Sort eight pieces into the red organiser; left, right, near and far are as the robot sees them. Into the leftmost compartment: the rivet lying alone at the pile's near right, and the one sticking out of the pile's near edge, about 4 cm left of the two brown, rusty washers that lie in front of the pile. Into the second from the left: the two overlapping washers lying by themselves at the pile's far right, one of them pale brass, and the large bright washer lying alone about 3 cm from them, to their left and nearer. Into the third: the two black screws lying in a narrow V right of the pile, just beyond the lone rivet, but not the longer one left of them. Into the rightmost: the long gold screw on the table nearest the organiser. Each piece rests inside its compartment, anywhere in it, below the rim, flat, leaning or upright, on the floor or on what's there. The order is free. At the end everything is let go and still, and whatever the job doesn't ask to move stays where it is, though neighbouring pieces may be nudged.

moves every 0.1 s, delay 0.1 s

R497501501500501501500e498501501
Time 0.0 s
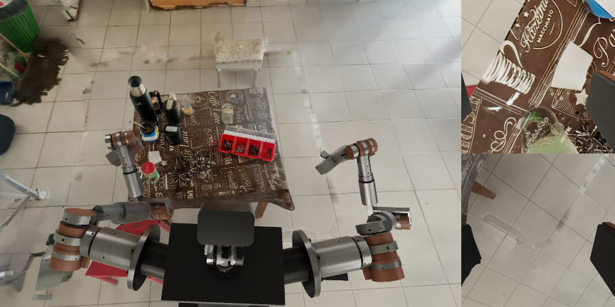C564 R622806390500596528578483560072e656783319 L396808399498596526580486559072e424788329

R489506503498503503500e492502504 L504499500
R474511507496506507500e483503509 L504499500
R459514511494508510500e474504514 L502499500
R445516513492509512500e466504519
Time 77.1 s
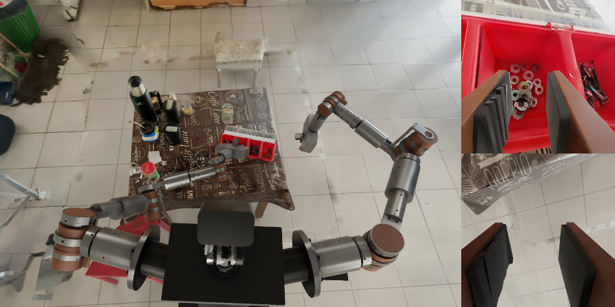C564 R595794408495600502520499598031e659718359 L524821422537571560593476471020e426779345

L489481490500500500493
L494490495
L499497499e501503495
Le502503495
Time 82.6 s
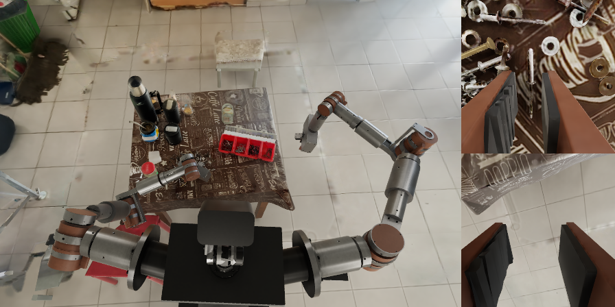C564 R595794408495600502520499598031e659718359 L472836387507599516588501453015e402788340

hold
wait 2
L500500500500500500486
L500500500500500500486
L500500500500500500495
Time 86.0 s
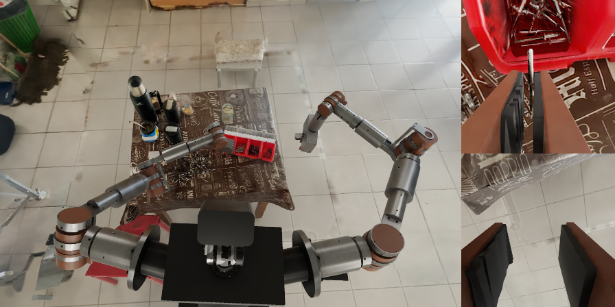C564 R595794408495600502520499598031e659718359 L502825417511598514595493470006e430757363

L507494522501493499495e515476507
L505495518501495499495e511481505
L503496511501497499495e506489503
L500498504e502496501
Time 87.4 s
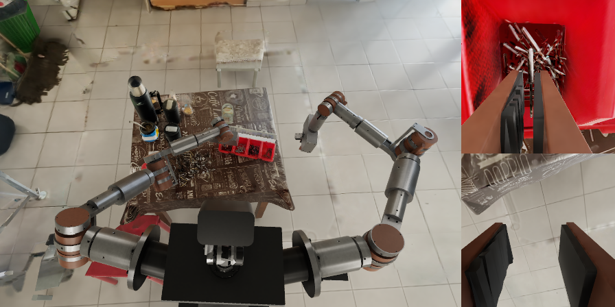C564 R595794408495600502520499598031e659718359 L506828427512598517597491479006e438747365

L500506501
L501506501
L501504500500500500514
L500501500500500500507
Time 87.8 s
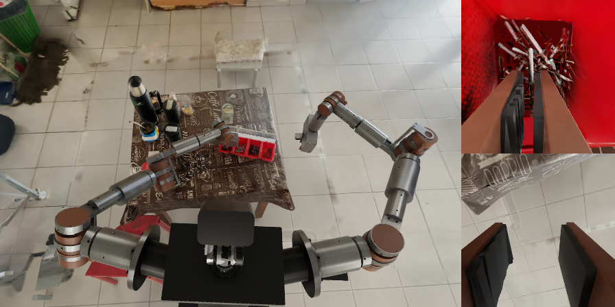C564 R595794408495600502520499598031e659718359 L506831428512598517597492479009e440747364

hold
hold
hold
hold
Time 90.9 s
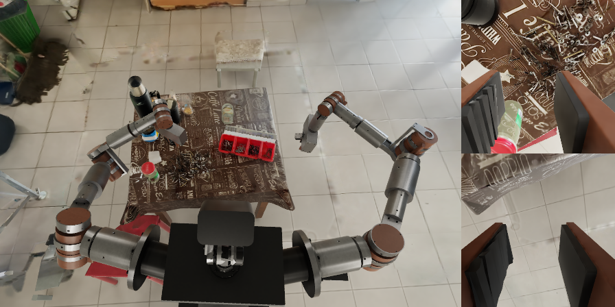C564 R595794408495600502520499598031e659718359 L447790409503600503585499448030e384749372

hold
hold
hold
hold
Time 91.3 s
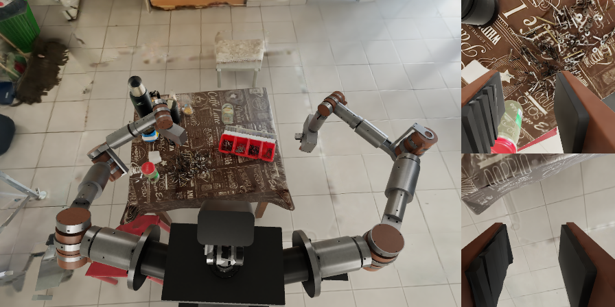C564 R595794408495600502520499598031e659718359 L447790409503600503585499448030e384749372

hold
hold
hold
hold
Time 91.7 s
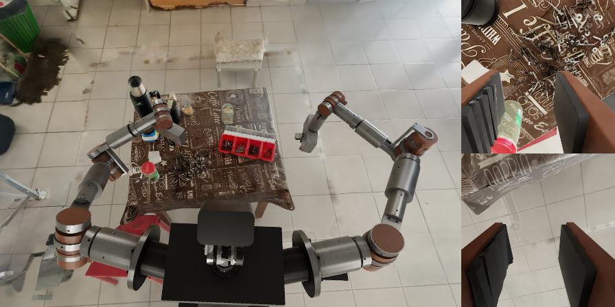C564 R595794408495600502520499598031e659718359 L447790409503600503585499448030e384749372

hold
hold
hold
hold
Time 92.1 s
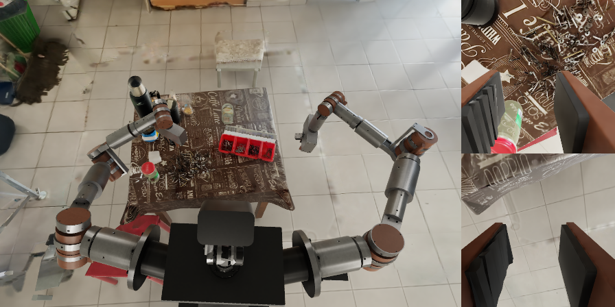C564 R595794408495600502520499598031e659718359 L447790409503600503585499448030e384749372

done
